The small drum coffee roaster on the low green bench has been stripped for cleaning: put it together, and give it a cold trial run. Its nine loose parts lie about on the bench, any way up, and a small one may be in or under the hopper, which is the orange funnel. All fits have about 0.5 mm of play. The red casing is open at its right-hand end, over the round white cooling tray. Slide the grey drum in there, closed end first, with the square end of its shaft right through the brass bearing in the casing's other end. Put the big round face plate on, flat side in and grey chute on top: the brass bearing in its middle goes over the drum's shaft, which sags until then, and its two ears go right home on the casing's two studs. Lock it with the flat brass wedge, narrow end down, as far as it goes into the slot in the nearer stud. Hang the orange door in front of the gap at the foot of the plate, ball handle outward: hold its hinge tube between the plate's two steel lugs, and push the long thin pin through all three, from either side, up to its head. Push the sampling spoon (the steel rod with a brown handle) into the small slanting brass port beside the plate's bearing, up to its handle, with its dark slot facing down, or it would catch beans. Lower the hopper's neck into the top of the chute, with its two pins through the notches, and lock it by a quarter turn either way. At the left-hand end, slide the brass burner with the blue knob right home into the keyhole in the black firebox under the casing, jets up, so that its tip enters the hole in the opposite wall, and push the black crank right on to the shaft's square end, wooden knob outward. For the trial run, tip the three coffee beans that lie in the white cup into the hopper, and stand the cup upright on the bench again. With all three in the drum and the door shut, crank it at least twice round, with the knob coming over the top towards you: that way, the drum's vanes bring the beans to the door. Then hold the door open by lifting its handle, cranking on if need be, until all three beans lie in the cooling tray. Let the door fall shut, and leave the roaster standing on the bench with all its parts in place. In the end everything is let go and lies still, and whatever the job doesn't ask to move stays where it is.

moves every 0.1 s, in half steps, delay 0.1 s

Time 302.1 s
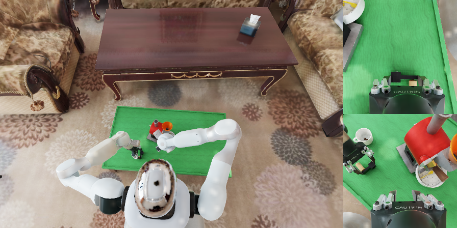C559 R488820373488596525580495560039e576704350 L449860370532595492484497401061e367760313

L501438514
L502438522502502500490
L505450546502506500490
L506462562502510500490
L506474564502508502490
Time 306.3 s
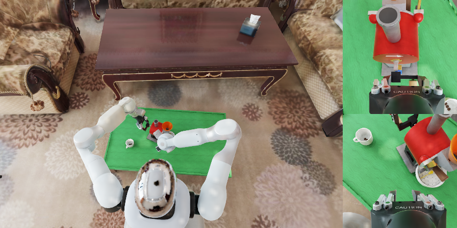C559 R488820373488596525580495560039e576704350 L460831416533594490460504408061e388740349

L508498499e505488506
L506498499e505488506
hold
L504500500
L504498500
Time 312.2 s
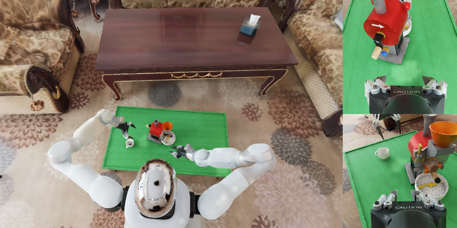C559 R505828373435564541556504583035e615718320 L437832403553585500491505401087e365733326

R541518550514492517500 L447530473496480484500
R540518556514490517500 L445530473496480484500
R542520562514492515500 L443530476499480486500e479512454
R528516539507496507500 L464518485499488492500e489510469
R523512534507496507500 L475512490499490492500
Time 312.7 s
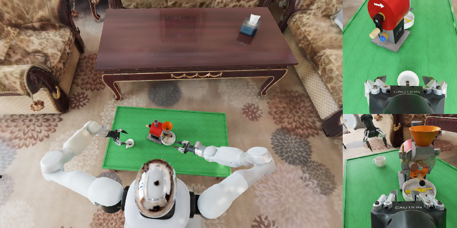C559 R513832384423549541548503588035e616725318 L423840396563578507508503400087e359734314

R516504535507494511500e496534500 L479508492501488490500
R526512540507496507500e498538498 L462520486497488492500
R522508536507498507500 L471516489497490494500
R517508528507498505500 L481510492499492494500
R510506517 L489506495
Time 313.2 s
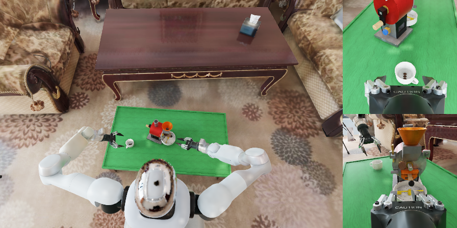C559 R516833391417540539544502590035e615732319 L417843393567573512516502401087e357735310

R509504513502498504500 L490506497500496498500
R507502513503498506500e503526490 L492504499500496496500
R510506517502498504500e505530485 L487506495500494496500
R512504517502500502500 L485506495500494498500
R512504517504500502500 L487506495500496498500
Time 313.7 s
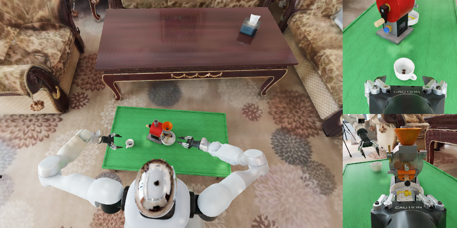C559 R518834394415536538542501591035e615737318 L414844391569571514520501402087e357735308

R507502511 L494504499500496496500
R505504506e501516492 L496502498
R502500504e503514490
hold
R504500502 L502498502
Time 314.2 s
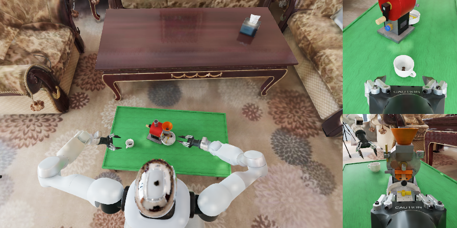C559 R519834396415535539541500591035e615739317 L412845391569570516522500402087e356735307

L502498502
hold
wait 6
L523512506
L543524510502502502500
L536520502
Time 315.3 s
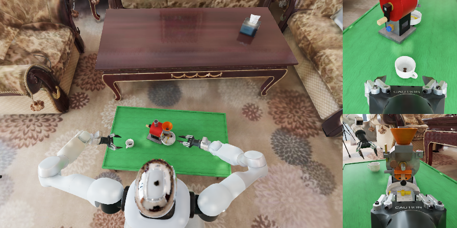C559 R519834396415535539541500591035e615739317 L415846392569570517522501403087e357736308

L528518501
L523522506
L530522503
L520520500
L514518501
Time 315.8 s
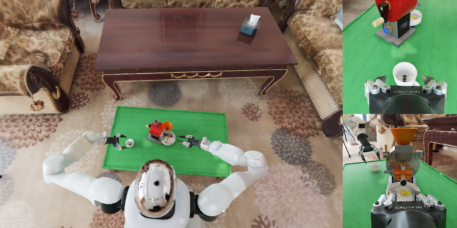C559 R519834396415535539541500591035e615739317 L423850393569570516521502402087e359739312

L514518501
L506512499
L504512500
L504514500
L508516501
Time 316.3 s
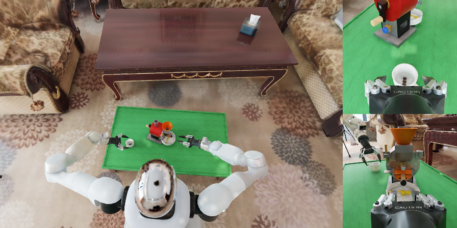C559 R519834396415535539541500591035e615739317 L426853394570570516521501402087e360741314

L506516499
L502510500
L498506498
L498504498
L498504498
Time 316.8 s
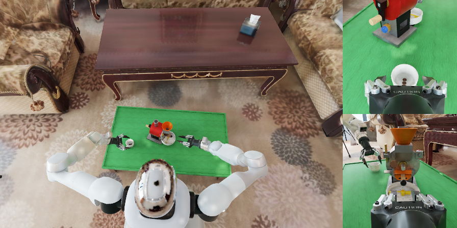C559 R519834396415535539541500591035e615739317 L427855394569570516521501402087e361742315

L498504498
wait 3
L498502500502500500477
L498502500502498500477
L498502500500498500460
L500500500500500500460
L500498500500500498460
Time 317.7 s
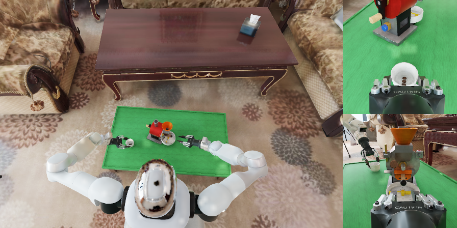C559 R519834396415535539541500591035e615739317 L427855394569571517522502402060e361742314

L500498500500500498460
L500498500500500500460
hold
hold
hold
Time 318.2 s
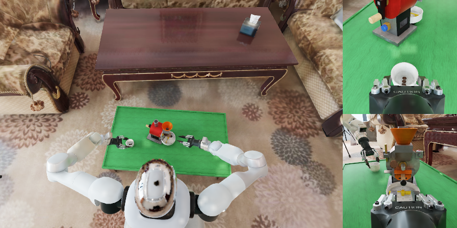C559 R519834396415535539541500591035e615739317 L427855394569570516522501402060e360741314

hold
L500474502
L500448502
L506430495502502500490
L511426489
L525422465506508503490
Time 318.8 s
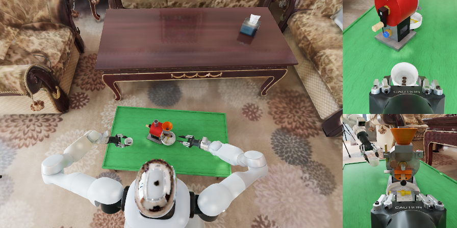C559 R519834396415535539541500591035e615739317 L426846393569571517522502402060e358737310

L535416446509514505490
L557408444511520507490
L568406453513524511490
L585410485517528512490
L591418509520530514490
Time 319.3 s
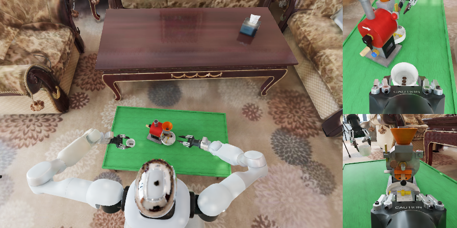C559 R519834396415535539541500591035e615739317 L436826383564576513507511401060e354728300

L597422526520532514490
L596424531520532516490e520526562
L594426533520530516490e527528572
L596428533518530514490
L592430531518532516490
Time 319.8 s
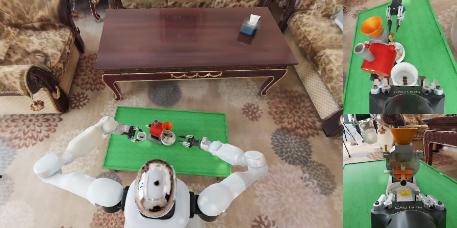C559 R519834396415535539541500591035e615739317 L457808389555583510478526406060e358731313

L590426537520530516490
L588428537520530516490
L588430537520530516490
L573448545518524514490
L559466548513518511490e563490568
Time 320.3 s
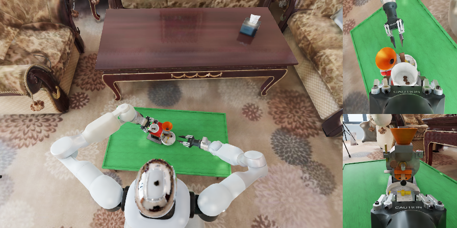C559 R519834396415535539541500591035e615739317 L479792398545589511450535421060e372730336

L549480549509516511490e560490560
L533484533507510505490
L524494542504508504490
L524508558505508506490
L535508569507508507490
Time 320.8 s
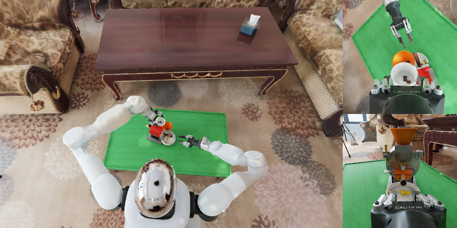C559 R519834396415535539541500591035e615739317 L489788408540591512438536430060e384728348

L521506546504504504490
L516508537513504507490e522480516
L518512540525506510490e520478514
L522508518533506513490
L511506493535502511490
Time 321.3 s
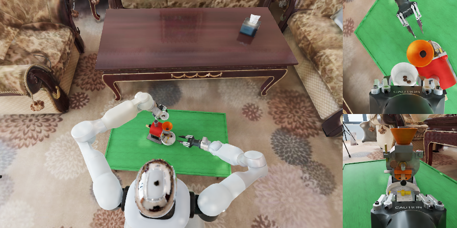C559 R519834396415535539541500591035e615739317 L495790421534591523433541439060e392725354

L510504477535502511490
L508506477537502510490
L512506477537504510490
L508508477535504511490
L510506477535504511490
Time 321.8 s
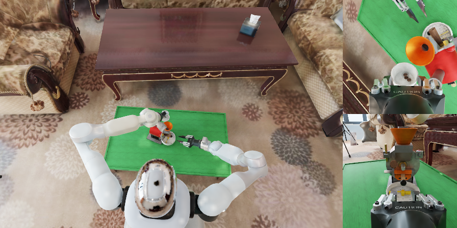C559 R519834396415535539541500591035e615739317 L495792419526581553428552454060e390724352

L510504479535502511490e511526505
L512506477535502511490e517536508
L512512475533502509490
L510510475535502511490
L508510475535502511490e515622484
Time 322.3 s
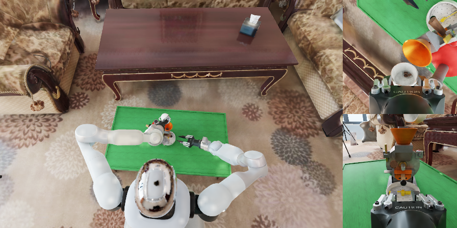C559 R519834396415535539541500591035e615739317 L496791417519560578422557474060e393732353

L511514471531502509490
L510510477531502509490
L510508479533500509490e520586476
L506514477533500509490e519584472
L504514483517500506490
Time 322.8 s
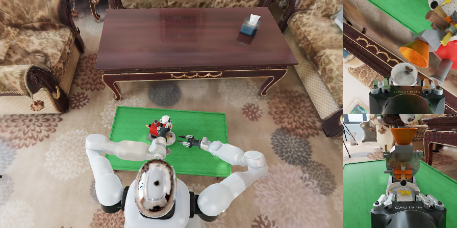C559 R519834396415535539541500591035e615739317 L498791412515533593417555494060e396755349

L503512490517500506490
L505496491527500507490e509564465
L503514486521500508490e503576453
L499514490512498503490
L502500498508500501490
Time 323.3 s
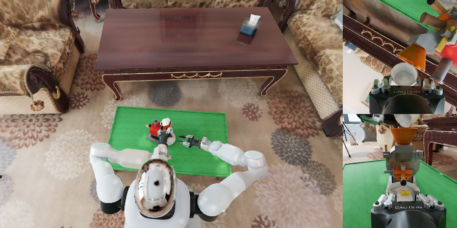C559 R519834396415535539541500591035e615739317 L498792409514515598414550504060e398768342

Le501514490
Le499512490
hold
L500496502
hold
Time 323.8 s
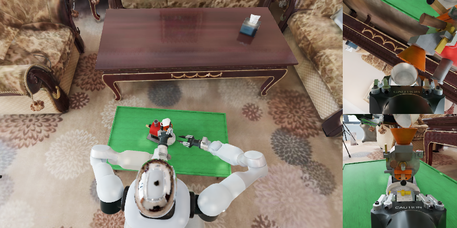C559 R519834396415535539541500591035e615739317 L498792409514514598413550505060e398771340

hold
hold
hold
hold
hold
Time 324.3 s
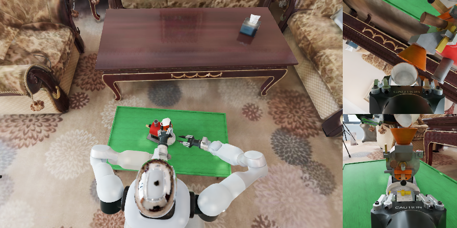C559 R519834396415535539541500591035e615739317 L498792409514513598413550505060e398771340

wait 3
L500502504490500497490
L499502508481500494490
L499490512473500491490e488512483
L499492512467500489490e487520475
L495494513462498486490
L495492513463500488490
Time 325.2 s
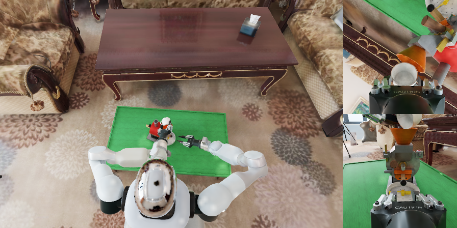C559 R519834396415535539541500591035e615739317 L498794411515535592416554492060e396772338

L498484516465500487490e500500500
L498486516465500487490e504502502
L497494514463498488490
L494490517465498489490
L496486519465498487490
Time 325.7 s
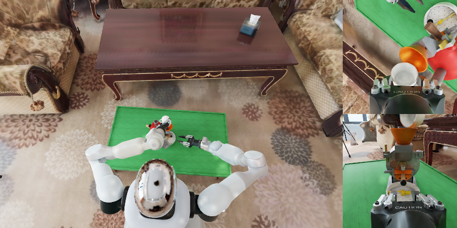C559 R519834396415535539541500591035e615739317 L497794414520563575422557473060e396769340

L494490517463498488490e501460530
L494490519463498490490e499450534
L490488523465498491490
L492490521463498490490
L496492517461498490490e507454529
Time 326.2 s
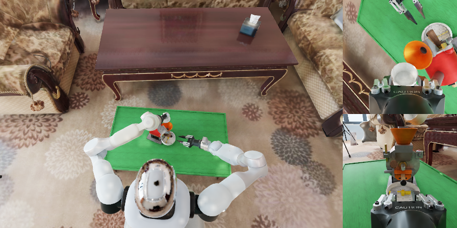C559 R519834396415535539541500591035e615739317 L497792417527582550427552455060e397761346

L492490519461496490490e505444532
L488490523463498492490
L487494511461498490490
L488492503461496488490e506462520
L478490476475492490490e470462499
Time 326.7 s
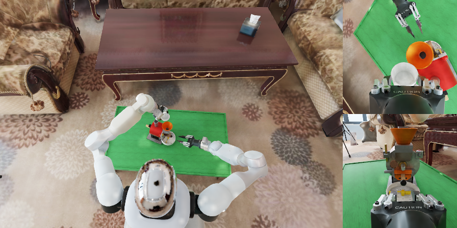C559 R519834396415535539541500591035e615739317 L496790418536591519432540438060e400753352

L465490455489488495490
L469490431493492495490
L484492445495496494490e451478477
L475500450493492495490e443472470
L461510448491488495490
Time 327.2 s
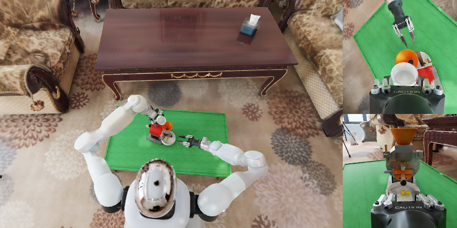C559 R519834396415535539541500591035e615739317 L489788408541590513440537429060e389748347

L454516440489486493490
L472510457493492495490
L469518469493490493490e449476457
L459530470489484489490e442474445
L437546470487480491490
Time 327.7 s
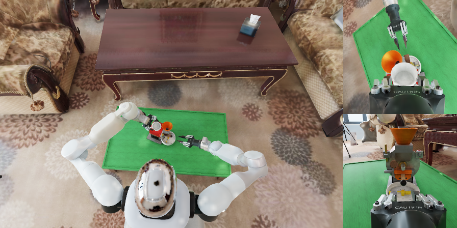C559 R519834396415535539541500591035e615739317 L479791398546588511452536420060e376745336

L465532475491488493490
L466530477491488493490
L459532476489484489490
L441546474485482489490
L464530480491488493490
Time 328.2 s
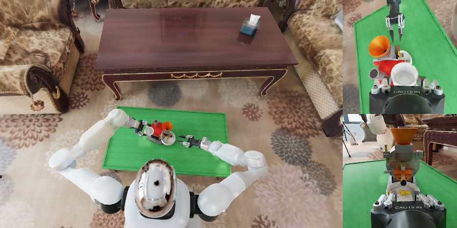C559 R519834396415535539541500591035e615739317 L467801393551585511467531411060e365744321

L464528483491488493490
L460534478489484489490
L443546476487480487490
L462532482491488491490
L460530482491488493490
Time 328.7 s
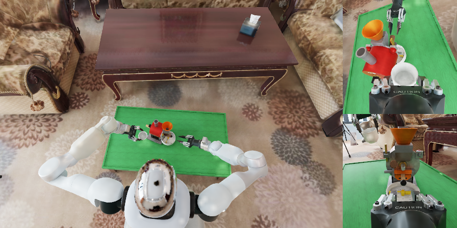C559 R519834396415535539541500591035e615739317 L456809389557582511481526405060e358741308

L458534478489484489490
L441546476485480489490
L462534482489486493490
L460536484489486493490
L458540482489484489490
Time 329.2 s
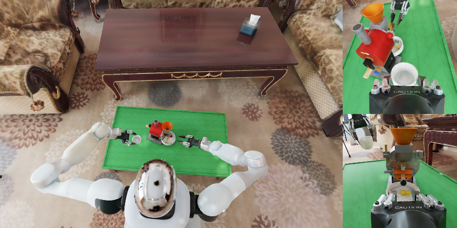C559 R519834396415535539541500591035e615739317 L446817385562578512496519402060e354736299

L440552478485480489490
L460536484489486493490
L466540503491488495490
L470548517491488491490
L460564520489484491490
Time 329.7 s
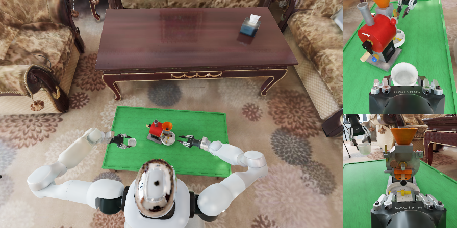C559 R519834396415535539541500591035e615739317 L435826384566574514509511401060e353734296

L471544511491488495490
L478542522493492495490
L483546536493492493490
L480554540493490495490
L483554530496492496490
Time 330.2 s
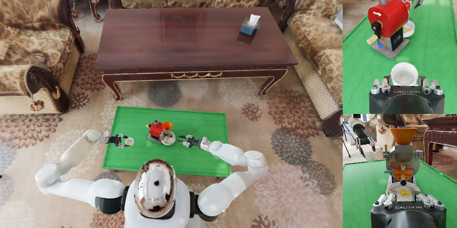C559 R519834396415535539541500591035e615739317 L429839390568571516519504402060e356742300

L490550517496496496490e518544514
L496540504e513536509
L498530504
L500524502
L504526498
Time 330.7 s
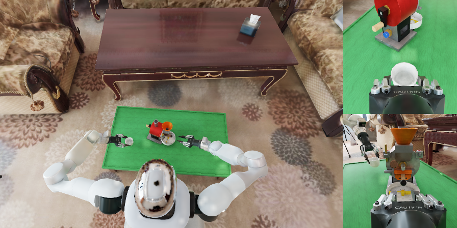C559 R519834396415535539541500591035e615739317 L426849394569570517521502402060e359750304

L504522496
L504520496
L502518498
L504518498
L504516498
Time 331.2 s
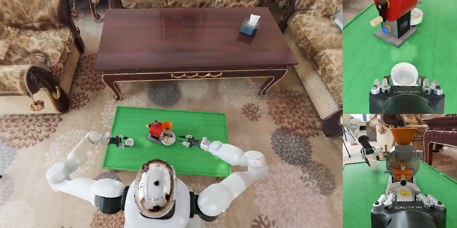C559 R519834396415535539541500591035e615739317 L426853394569570517521502402060e360753305

L504512496
L504508496
L504504498
L504502498
L504502498
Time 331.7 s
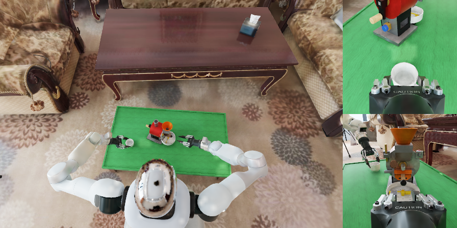C559 R519834396415535539541500591035e615739317 L426855394569570517522502402060e361754305

L504502498
L504502498
L504502496
L502502496
L502502496
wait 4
L500502500500500500529
L500502500500500500529
L498500502500500500525
L495494509502498502509
L482474506
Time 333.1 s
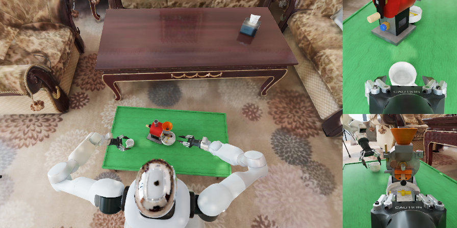C559 R519834396415535539541500591035e615739317 L427856393569570516521501402087e361754305

L470456501
L460444500
L462442500
L468448501
L472454503
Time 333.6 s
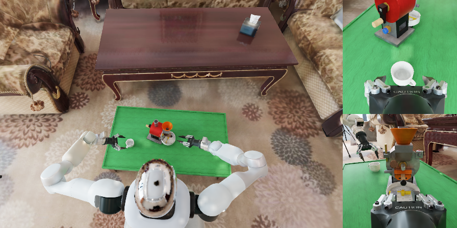C559 R519834396415535539541500591035e615739317 L420846391569571516522501402087e357747302

L486472503
L495484509
L503492508
L501492508
L501492508
L501492508
L501494506
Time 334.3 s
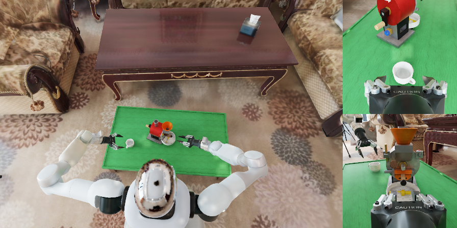C559 R519834396415535539541500591035e615739317 L417842391569571517522502402087e356744300

L500496504
hold
hold
hold
hold
L515490513498510504460
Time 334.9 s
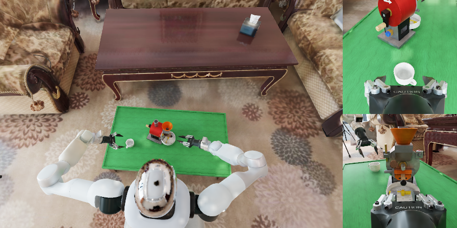C559 R519834396415535539541500591035e615739317 L417842392569571517522502402087e357744301

L531480525499518506460
L544466542503524508462
L542466542501526512481
L538470538503520510492
L538472538503520510500
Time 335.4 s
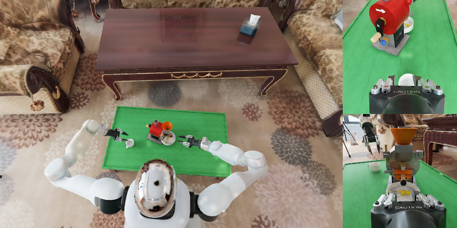C559 R519834396415535539541500591035e615739317 L426836398566575504503503400041e361749311

L538474534499526512500
L544470538501522510500
L538472538501522510500
L536474535499524512500
L542470538501522510500
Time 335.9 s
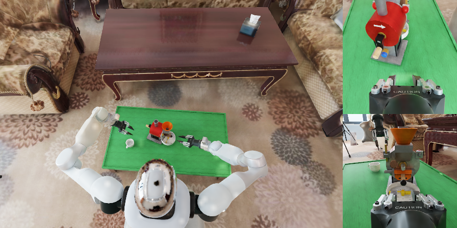C559 R519834396415535539541500591035e615739317 L436829406558581491482502402040e370751326

L529478531501518510500e536472559
L521484526501516508500e531466551
L518486522501514508500
L514490517501510506500
L511494513501508506500
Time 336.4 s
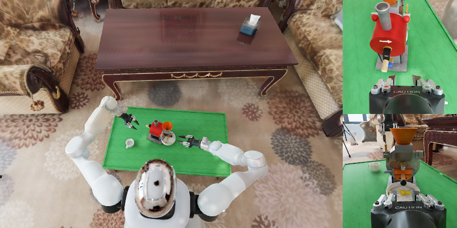C559 R519834396415535539541500591035e615739317 L444823413551585484467502406040e380747339

L503498508e508470519
L505498506498504502500e508464519
L497498508500504504500
L503496510500504504500
L507496507500506504500
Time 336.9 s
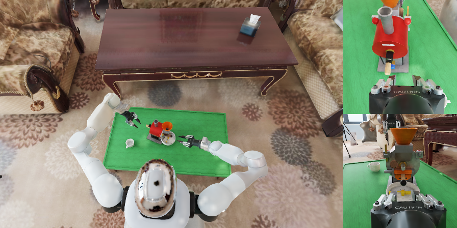C559 R519834396415535539541500591035e615739317 L447821415548586481462501407040e383742344

L507498509500506504500e516472520
L503500506e510468517
L494502505
L494504501
L496504500
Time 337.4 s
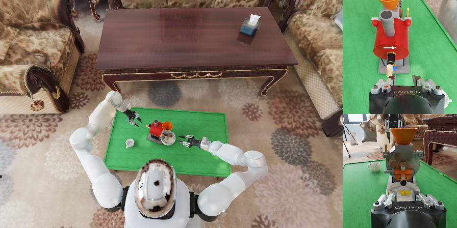C559 R519834396415535539541500591035e615739317 L448820416546587480459500409040e385738347

L496502502
hold
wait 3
L515520511
L528540523
L539556526
